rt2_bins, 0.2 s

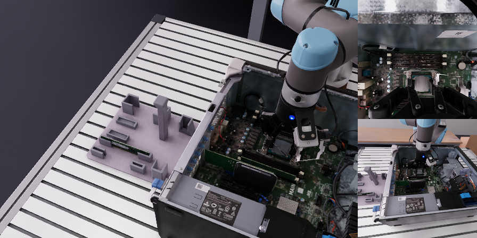R 323 -33 40, 0 0 -100, 0 100 0, 42. Camera 950 -21 828, -58 -27 -77, -41 91 0

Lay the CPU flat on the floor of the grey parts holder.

0 128 128 128 128 128 129 137
